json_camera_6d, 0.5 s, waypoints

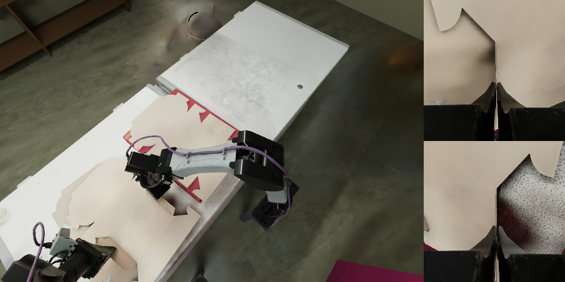R -198 197 713, -46 50 73, 56 -48 68, 2. L -322 346 643, 6 -5 100, 54 -84 -8, 2. Camera 777, 0 -42 -91
{"right": {"position": [-0.198, 0.197, 0.713], "rotation": [-0.694, -0.718, 0.059, 0.555, -0.480, 0.679], "gripper": 0.002}, "left": {"position": [-0.322, 0.346, 0.643], "rotation": [-0.842, -0.539, 0.027, 0.536, -0.841, -0.076], "gripper": 0.002}}

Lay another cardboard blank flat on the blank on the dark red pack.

{"right": {"position": [-0.203, 0.155, 0.629], "rotation": [-0.687, -0.725, 0.049, 0.552, -0.477, 0.684], "gripper": 0.000}, "left": {"position": [-0.328, 0.305, 0.558], "rotation": [-0.838, -0.545, 0.011, 0.543, -0.837, -0.068], "gripper": 0.000}}
